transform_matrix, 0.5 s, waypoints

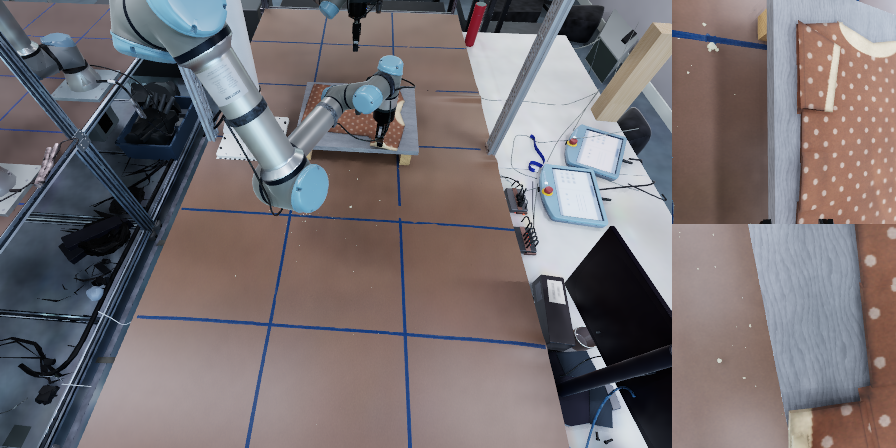R 514 -138 126, 0 0 -100, 21 98 0, 12. L 404 330 226, -1 -50 -86, -2 -86 50, 36. Camera 418 -1121 1002, -4 57 -82, 100 7 0
right matrix: -0.978 0.208 -0.004 0.514 0.208 0.978 0.004 -0.138 0.005 0.003 -1.000 0.126; gripper: 0.012
left matrix: 1.000 -0.020 -0.008 0.404 -0.021 -0.864 -0.503 0.330 0.003 0.503 -0.864 0.226; gripper: 0.036

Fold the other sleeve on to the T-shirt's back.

right matrix: -0.978 0.210 -0.005 0.514 0.210 0.978 0.003 -0.139 0.005 0.002 -1.000 0.118; gripper: 0.000
left matrix: 1.000 -0.019 -0.009 0.404 -0.021 -0.863 -0.504 0.330 0.001 0.504 -0.864 0.227; gripper: 0.037
